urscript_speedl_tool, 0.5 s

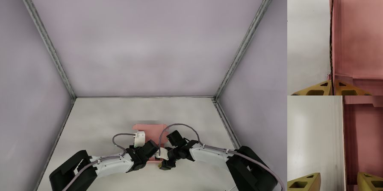R 93 821 299, -60 80 -1, 0 1 100, 36. L -21 781 380, -5 65 76, 100 2 4, 1. Camera 861, 0 71 70, 100 -1 0

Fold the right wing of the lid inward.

speedl(in_tool([0.001, -0.012, -0.070, 0.05, -0.09, 0.04]), a=5) # right
rq_move(156) # right
speedl(in_tool([0.000, -0.002, -0.001, 0.01, 0.00, 0.00]), a=5) # left
rq_move(161) # left
